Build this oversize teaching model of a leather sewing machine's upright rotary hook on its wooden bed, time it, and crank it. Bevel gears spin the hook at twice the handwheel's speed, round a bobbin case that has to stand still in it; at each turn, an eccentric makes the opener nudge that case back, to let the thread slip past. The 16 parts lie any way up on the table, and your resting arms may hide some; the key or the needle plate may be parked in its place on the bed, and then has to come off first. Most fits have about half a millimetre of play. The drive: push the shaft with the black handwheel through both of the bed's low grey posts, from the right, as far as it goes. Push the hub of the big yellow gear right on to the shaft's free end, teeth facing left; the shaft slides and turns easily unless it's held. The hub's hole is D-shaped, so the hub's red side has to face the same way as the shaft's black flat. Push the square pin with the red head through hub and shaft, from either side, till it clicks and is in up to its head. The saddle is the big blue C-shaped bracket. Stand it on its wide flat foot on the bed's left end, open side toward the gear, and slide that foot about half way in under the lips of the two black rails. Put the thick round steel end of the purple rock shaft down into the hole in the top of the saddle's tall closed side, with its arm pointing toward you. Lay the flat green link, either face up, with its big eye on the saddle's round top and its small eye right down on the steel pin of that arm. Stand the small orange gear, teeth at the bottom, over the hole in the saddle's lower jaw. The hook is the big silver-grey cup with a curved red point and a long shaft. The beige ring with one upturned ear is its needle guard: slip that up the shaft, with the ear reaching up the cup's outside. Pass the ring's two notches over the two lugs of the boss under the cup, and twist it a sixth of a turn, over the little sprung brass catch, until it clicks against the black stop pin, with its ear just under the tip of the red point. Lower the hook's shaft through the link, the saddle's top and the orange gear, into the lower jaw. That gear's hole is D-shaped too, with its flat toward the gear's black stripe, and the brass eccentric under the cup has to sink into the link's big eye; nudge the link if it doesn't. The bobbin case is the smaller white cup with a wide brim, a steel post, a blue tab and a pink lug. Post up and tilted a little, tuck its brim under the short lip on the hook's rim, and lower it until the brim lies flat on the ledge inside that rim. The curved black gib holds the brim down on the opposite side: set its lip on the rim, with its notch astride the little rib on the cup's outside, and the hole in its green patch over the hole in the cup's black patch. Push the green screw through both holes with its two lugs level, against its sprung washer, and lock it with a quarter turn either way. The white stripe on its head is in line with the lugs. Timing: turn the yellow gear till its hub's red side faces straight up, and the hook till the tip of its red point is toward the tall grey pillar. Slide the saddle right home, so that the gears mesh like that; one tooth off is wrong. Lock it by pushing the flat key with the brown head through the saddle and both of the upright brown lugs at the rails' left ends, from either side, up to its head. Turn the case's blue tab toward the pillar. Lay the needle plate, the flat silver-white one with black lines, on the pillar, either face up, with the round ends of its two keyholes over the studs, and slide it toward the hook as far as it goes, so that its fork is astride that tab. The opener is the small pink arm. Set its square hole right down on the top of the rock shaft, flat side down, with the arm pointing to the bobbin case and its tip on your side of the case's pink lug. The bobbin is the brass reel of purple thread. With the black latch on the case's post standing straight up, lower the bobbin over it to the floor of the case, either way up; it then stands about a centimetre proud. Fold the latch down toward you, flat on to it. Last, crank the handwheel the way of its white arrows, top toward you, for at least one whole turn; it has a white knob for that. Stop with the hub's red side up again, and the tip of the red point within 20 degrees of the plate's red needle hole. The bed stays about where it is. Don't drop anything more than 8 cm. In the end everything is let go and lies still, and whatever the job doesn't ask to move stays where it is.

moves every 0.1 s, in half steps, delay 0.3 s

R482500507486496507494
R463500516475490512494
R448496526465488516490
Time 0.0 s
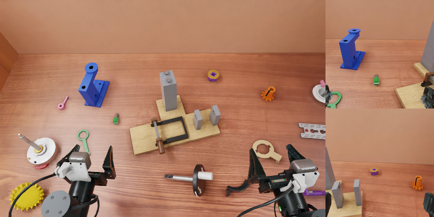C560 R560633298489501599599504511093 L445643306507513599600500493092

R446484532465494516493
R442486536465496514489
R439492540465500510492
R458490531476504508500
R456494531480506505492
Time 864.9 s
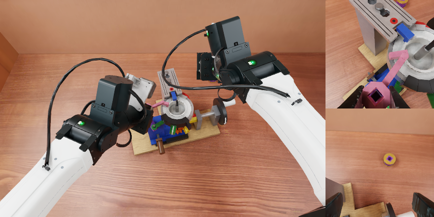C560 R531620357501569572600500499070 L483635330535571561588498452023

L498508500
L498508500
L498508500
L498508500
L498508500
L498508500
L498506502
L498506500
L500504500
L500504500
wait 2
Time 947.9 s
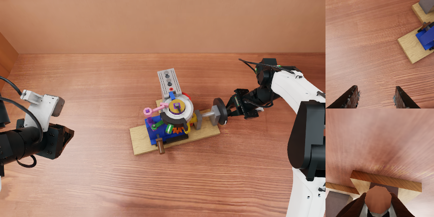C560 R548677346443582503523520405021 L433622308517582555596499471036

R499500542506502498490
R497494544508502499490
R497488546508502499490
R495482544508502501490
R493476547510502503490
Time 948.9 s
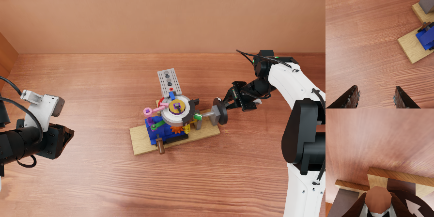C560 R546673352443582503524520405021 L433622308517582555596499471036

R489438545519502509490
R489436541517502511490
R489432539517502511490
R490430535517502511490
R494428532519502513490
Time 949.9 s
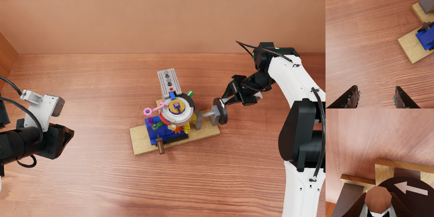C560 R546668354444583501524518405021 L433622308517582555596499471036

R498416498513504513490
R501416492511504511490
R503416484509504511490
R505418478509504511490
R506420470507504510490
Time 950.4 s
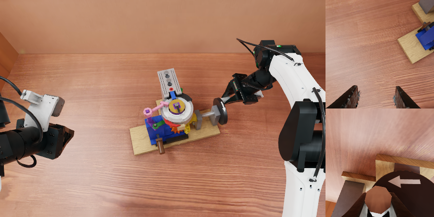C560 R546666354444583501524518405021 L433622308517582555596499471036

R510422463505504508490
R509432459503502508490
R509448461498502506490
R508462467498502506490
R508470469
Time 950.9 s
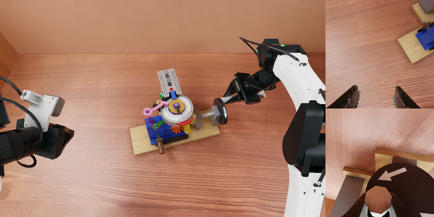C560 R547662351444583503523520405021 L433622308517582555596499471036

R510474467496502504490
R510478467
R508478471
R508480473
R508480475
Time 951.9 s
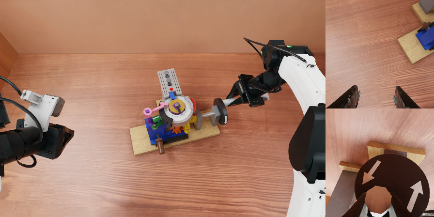C560 R547660348443582503523520405021 L433622308517582555596499471036

R507480478
R508484471494502502490
R510486467494502502490
R512490463492502501490
R513494461490502501490
R512494465490502501490
R510494469492502501490
R510494471492502501490
R510494471492502501490
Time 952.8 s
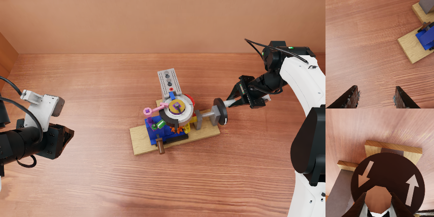C560 R548660346443582503523520405021 L433622308517582555596499471036

R508494471490502501490
R508494471490502501490
R508494471492502501490
R508494471492502501490
R510496467490502501490
R512500463488502501490
R511502461488502499490
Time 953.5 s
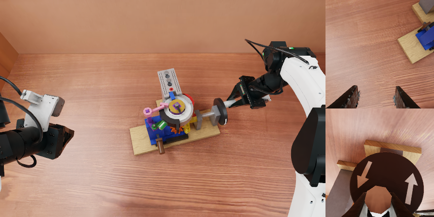C560 R548660346443582504523520405021 L433622308517582555596499471036

R512502463488502499490
R512502465488502499490
R510502469490502499490
R510502469490502501490
R510502469488502499490
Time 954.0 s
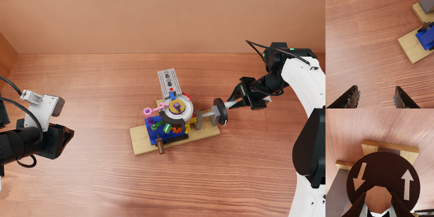C560 R548660345443582503523520405021 L433622308517582555596499471036

R510502471488502499490
R510502473490502501490
R510502473490502499490
R510502471490502499490
R510502471490502501490
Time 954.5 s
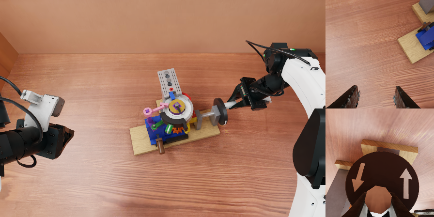C560 R548660345443582503523520405021 L433622308517582555596499471036

R510502471490502499490
R510502471490502499490
R510502473490502499490
R510502473490502499490
R510504469488502499490
R512508467488502499490
R512508467488502499490
R512508467488502499490
R510506469488502499490
R510506471488502499490
R510506471488502499490
R510506471488502499490
R510506471488502499490
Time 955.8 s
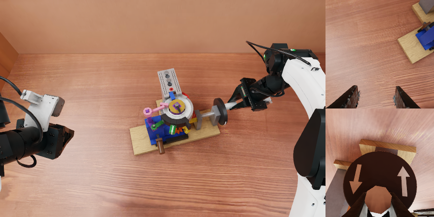C560 R548660344443582503523519405021 L433622308517582555596499471036

R510506471488502499490
R510506473490502499490
R510506475490502499490
R508506475490502499490
R508506475490502499490
R509506477490502499490
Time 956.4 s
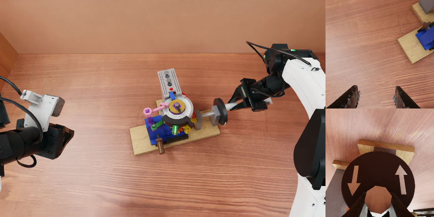C560 R548660344443582502523519404021 L433622308517582555596499471036

R507502484494502500490
R503498490496500500490
R502496494498500500490
R500494500502500500490
R498492504504500502490
R498492504
R498492502
R498492502
R498492502
R498492502
R498492502
R498492502
R498492502
R498492502
R500492502
R500492502
R500494502
R500492502
R500498500500500500490
R502502498498500498490
R502502498498500498526
R502500500498500498526
R500500500500500500520
hold
R496498502
R496498500
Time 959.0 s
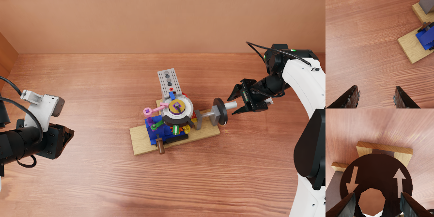C560 R549660343445583502523518404045 L433622308517582555596499471036

R496498500
R496498500
R496496500
R496498500
R496498500
R496498500
R496498500
R496498500
R496498500
R496498500
R496496500
R496498500
R496498500
R496498500
R496498500
R496498500
R496498500
R496498500
R496498500
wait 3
R520500505
R537500508
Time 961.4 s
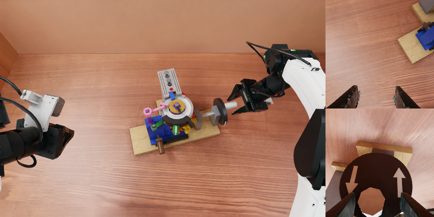C560 R549660343444583502523518404045 L433622308517582555596499471036

R545500513
R533504516
R525508514
R521508513502494498500
R523506513
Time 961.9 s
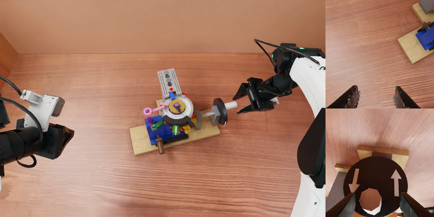C560 R555659344443582503520517404045 L433622308517582555596499471036

R523508513
R523508513
R523508511
R523508511
R519508509
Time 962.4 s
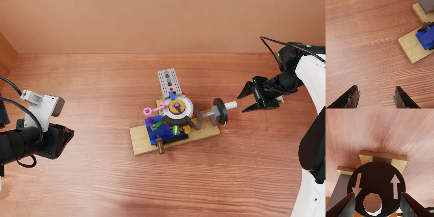C560 R558659345443582502521517404045 L433622308517582555596499471036

R513508509
R509508507
R506508506
R506510506
R506510506
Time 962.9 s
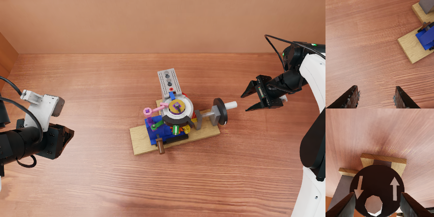C560 R560659346443582503521518404045 L433622308517582555596499471036

R506510506
R506510506
R506510506
R506510506
R506508504
R506504502
R504502502
hold
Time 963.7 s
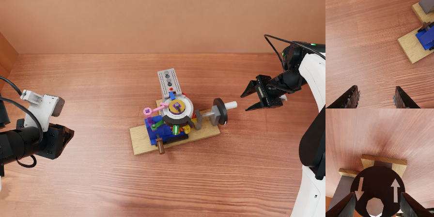C560 R560660346443582502522518404045 L433622308517582555596499471036

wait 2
L524512502512508495505
L548524505523518488505
L570534499529524482508
L582536497528528476506
L584538494528532474507
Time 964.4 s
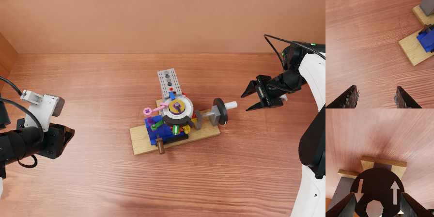C560 R561660346444583502523518404045 L435623310518578560595501469040

L584538494526532472505
L586538492522534472507
L586538490520536473505
L584538490520538473508
L583540488518538473506
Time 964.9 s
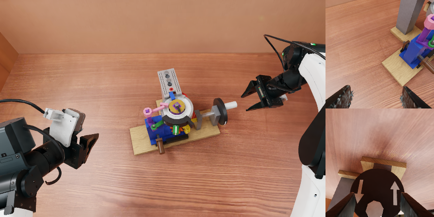C560 R561660346444583502523518404045 L449630311539558572588502452052

L561530486509528479500
L555528484505526482505
L549522491509524483505
L551528489507526484500
L537526486499520486500
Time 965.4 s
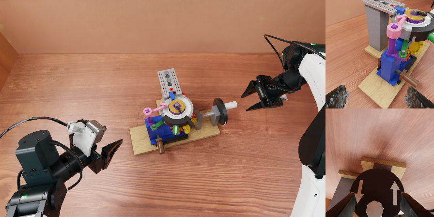C560 R561660346444583502523518404045 L461635311559540570576502435062

L533526488497518488505
L529520490501516490505
L529522490499516490500
L527524488497514492500
L525522490497514492500
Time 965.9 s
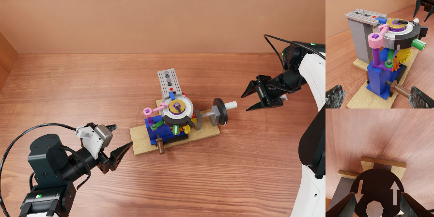C560 R561660346444583502523518404045 L468637311569530566568505427068

L525522490497512492500
L523522490497512492500
L519520489496510494500
L513518489494508494500
L509512489494506496500
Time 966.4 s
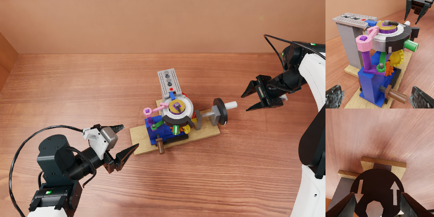C560 R561660346444583502523518404045 L472639311574525562563505422068

L509510491496504496500
L507510491496504498500
L507512491494502498500
L505512492494502498500
L506512494494502498500
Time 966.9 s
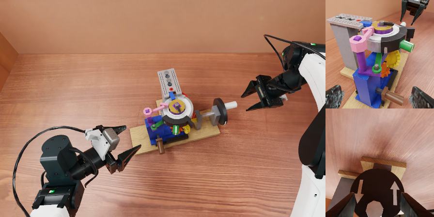C560 R561660346444583502523518404045 L473640311576525560561504421068

L506512494
L506512494
L506512494
L504512494
L504512494
L504510494
L504510494
L504510494
L504510496
L504510496
L502508496
L500506498
L500506498
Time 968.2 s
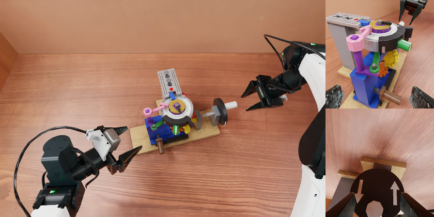C560 R561660346444583502523518404045 L473640310576525559561503421068

L500506498
L500506498
L502506498
L502506498
L500504498
L500504498
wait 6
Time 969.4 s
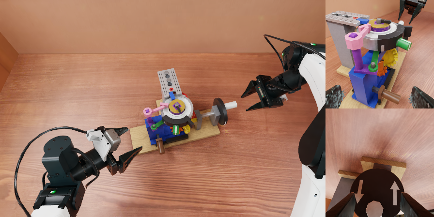C560 R561660346444583502523518404045 L473641310576526559561502421068

hold
hold
hold
hold
hold
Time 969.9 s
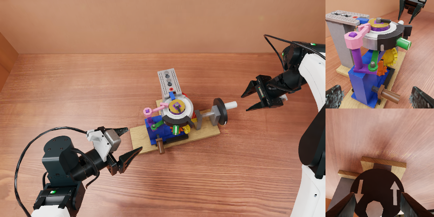C560 R561660346444583502523518404045 L473641310577526559561502421068

hold
hold
hold
hold
hold
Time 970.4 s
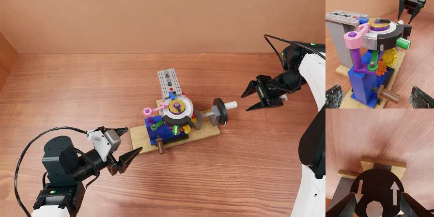C560 R561660346444583502523518404045 L474641310577526559561502420068

done
